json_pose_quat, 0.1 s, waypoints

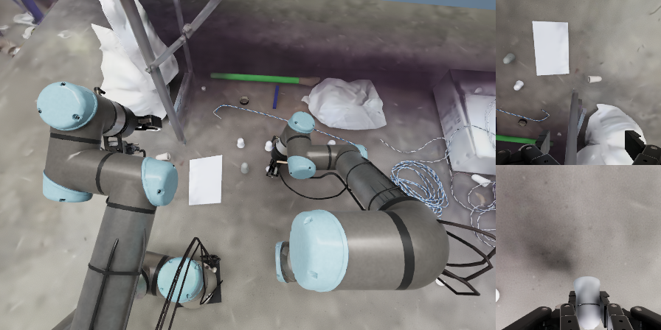R 373 -76 76, -1 27 -96, -94 32 10, 29. L 374 304 428, 50 1 -87, 1 100 1, 88. Camera -86 40 1007, 47 -3 -88, -11 -99 -2
{"right": {"position": [0.373, -0.076, 0.076], "rotation": [0.075, -0.573, 0.808, 0.114], "gripper": 0.029}, "left": {"position": [0.374, 0.304, 0.428], "rotation": [0.259, 0.006, 0.966, 0.005], "gripper": 0.088}}

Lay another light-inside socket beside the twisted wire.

{"right": {"position": [0.383, -0.064, 0.088], "rotation": [-0.036, -0.547, 0.836, 0.032], "gripper": 0.000}}
